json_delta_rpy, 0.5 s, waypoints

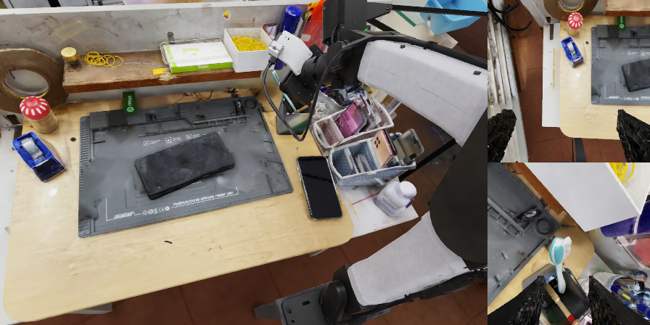R 448 -277 147, 61 6 -79, 59 -70 40, 41. L 274 285 327, 50 2 -87, -1 -100 -2, 94. Camera 53 2 565, 45 -25 -86, -27 -95 13

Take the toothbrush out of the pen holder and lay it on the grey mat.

{"right": {"position": {"x": 10.9, "y": 7.7, "z": -22.8}, "rotation": {"roll": 1.1, "pitch": 0.3, "yaw": 1.7}, "grip": 0.42}}
